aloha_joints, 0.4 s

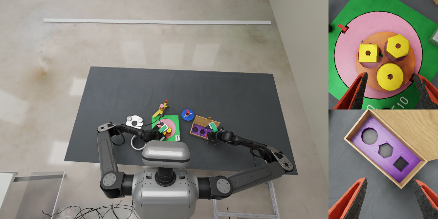R joints 26 103 -33 -31 -72 52, 317 -319 146, 31 13 -94, 40 -92 0, 58. L joints -14 154 -44 52 82 -56, 334 30 101, 32 -39 -86, -78 -62 -1, 60. Camera 78 5 1225, 37 1 -93, 3 -100 0
[-0.252, 2.688, -0.760, 0.908, 1.427, -0.981, 0.61, 0.459, 1.806, -0.584, -0.533, -1.258, 0.901, 0.60]

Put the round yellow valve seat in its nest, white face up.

[-0.188, 2.683, -0.799, 0.961, 1.405, -0.942, 0.61, 0.459, 1.806, -0.584, -0.533, -1.258, 0.901, 0.60]
